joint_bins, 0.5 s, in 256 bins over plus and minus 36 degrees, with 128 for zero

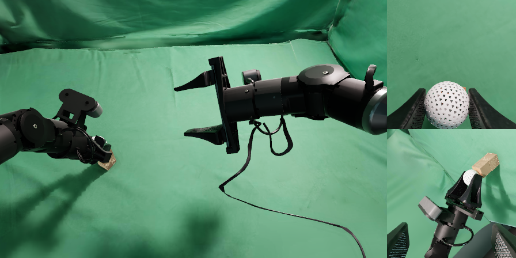R joints 24 99 -66 83 44 19, 337 23 210, 23 88 -40, -67 -15 -72, 74. L joints -10 91 -51 -15 26 35, 357 222 83, 47 -25 -85, -49 -87 -1, 39. Camera 25 33 594, 58 -4 -82, -7 -100 0

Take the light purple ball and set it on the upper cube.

128 128 128 128 128 128 192 129 128 128 127 128 129 87
